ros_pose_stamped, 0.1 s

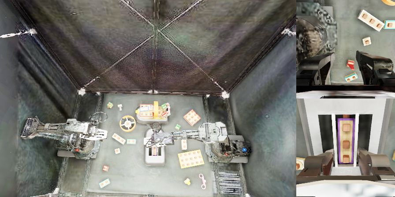R -1 -17 59, -1 2 -100, -1 100 2, 39. L -2 335 199, -1 0 -100, 0 -100 0, 41. Camera -219 19 1228, 44 2 -90, 3 -100 0
right_pose: {position: {x: -0.0012, y: -0.0175, z: 0.0592}, orientation: {x: 0.006, y: -1.000, z: -0.009, w: 0.005}}
right_gripper: {position: 0.0395}
left_pose: {position: {x: -0.0019, y: 0.3347, z: 0.1992}, orientation: {x: 1.000, y: -0.001, z: -0.003, w: 0.001}}
left_gripper: {position: 0.0412}

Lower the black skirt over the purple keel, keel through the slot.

right_pose: {position: {x: 0.0032, y: -0.0179, z: 0.0587}, orientation: {x: 0.001, y: -1.000, z: -0.006, w: 0.005}}
right_gripper: {position: 0.0000}
left_pose: {position: {x: -0.0019, y: 0.3348, z: 0.1991}, orientation: {x: 1.000, y: -0.002, z: -0.003, w: 0.002}}
left_gripper: {position: 0.0415}
